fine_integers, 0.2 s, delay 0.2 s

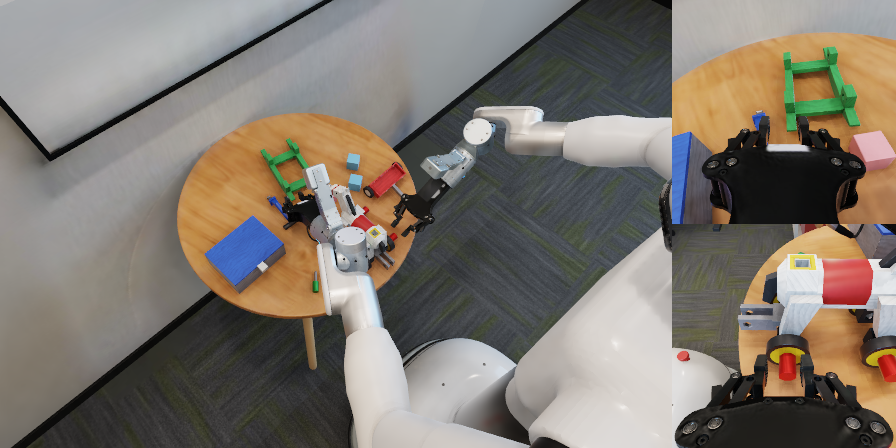R 422 -83 56, -3 86 -51, 100 3 0, 26. L 631 61 60, 90 -12 -43, -19 -97 -12, 28. Camera 134 358 932, 38 -33 -86, -64 -77 0
42236,-8261,5612,-15631,-16186,-8885,2584,63084,6095,6029,-26285,3615,-16814,2796

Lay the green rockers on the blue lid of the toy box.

42222,-8268,5589,-15628,-16190,-8880,2693,66625,4874,4712,-27330,2515,-17047,2796
